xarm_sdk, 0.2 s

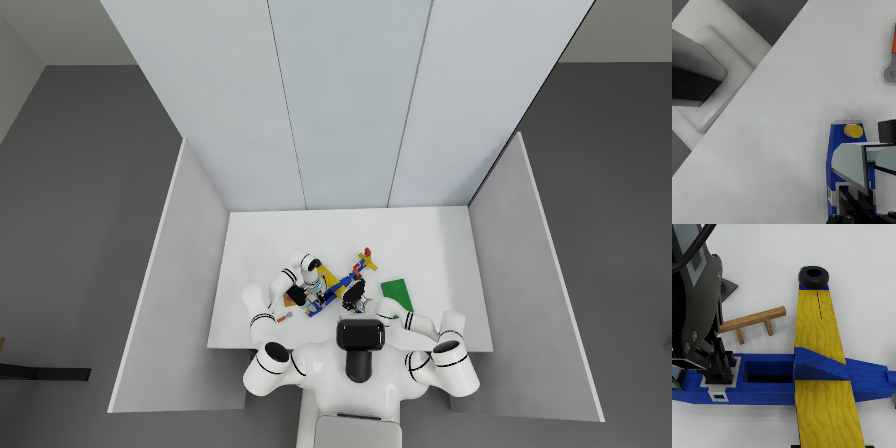R 305 10 68, 37 33 -87, 66 -75 0, 48. L 297 132 90, -15 -12 -98, 74 65 -19, 7. Camera -90 41 1522, 46 2 -89, 0 -100 -2
right.set_servo_cartesian([304.8, 9.9, 68.2, 179.9, -29.6, 41.5])
right.set_gripper_position(656)
left.set_servo_cartesian([297.1, 132.1, 89.5, -169.0, -0.3, 131.3])
left.set_gripper_position(94)

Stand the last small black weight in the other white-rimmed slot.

right.set_servo_cartesian([304.7, 9.9, 68.2, 179.9, -29.6, 41.5])
right.set_gripper_position(53)
left.set_servo_cartesian([296.9, 132.4, 86.5, -169.1, -0.3, 131.3])
left.set_gripper_position(28)
